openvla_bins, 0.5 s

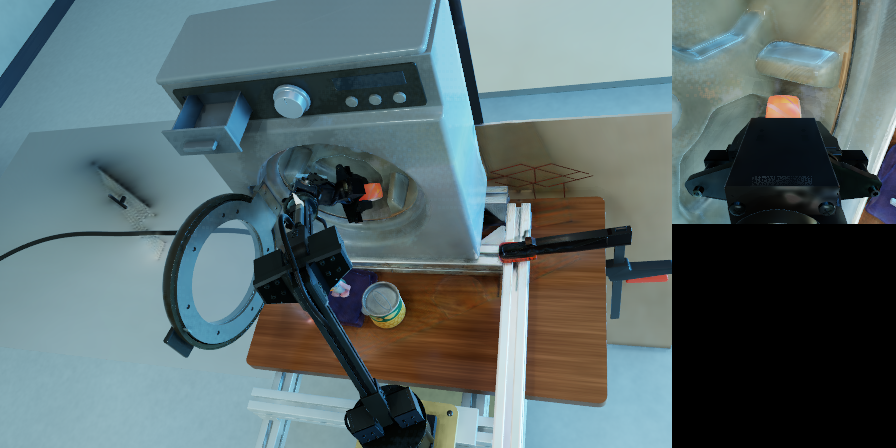R 45 -52 1032, 60 -3 80, 23 96 -13, 28. Camera 919, -33 -55 -76

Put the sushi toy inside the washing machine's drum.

131 130 135 128 128 128 0
